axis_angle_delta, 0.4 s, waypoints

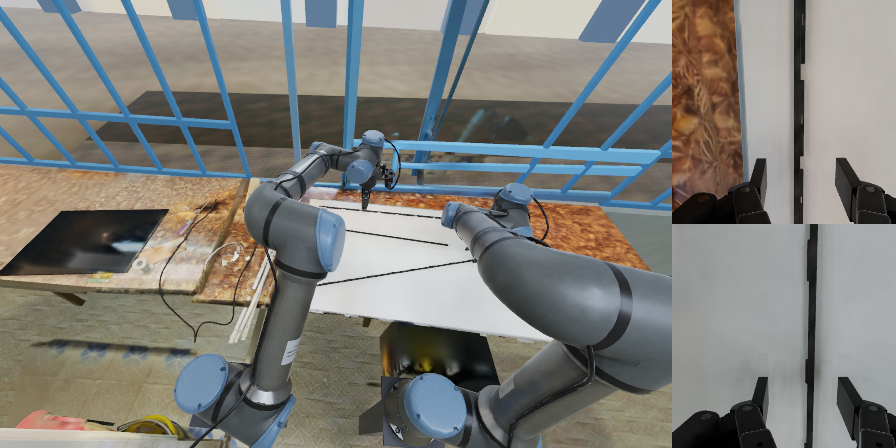R 484 -514 107, 0 -3 -100, -97 -24 1, 49. L 703 -115 114, 0 -2 -100, -100 5 0, 49. Camera -80 -30 899, 64 3 -77, 8 -100 3

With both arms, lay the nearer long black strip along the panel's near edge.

right position: -0.6 0.0 -0.1; rotation: -0.20 0.24 0.95 0.6; gripper: 5.0
left position: -13.0 -4.0 0.1; rotation: 0.01 0.01 1.00 7.8; gripper: 5.0
